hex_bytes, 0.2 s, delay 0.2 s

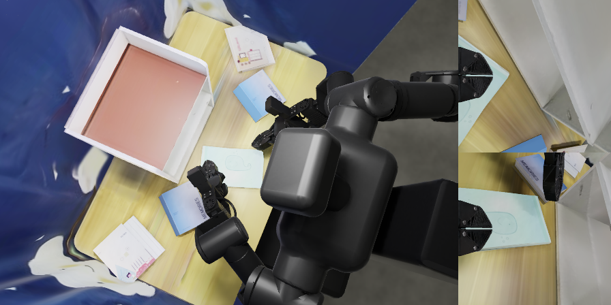R 93 1182 243, -64 72 -26, 9 41 91, 3. L -69 1184 170, -16 71 68, 86 -24 45, 4. Camera 1287, 0 98 18, 100 0 0

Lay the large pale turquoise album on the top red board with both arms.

7F8803802800800800F9781A8208327D17D0804FAC
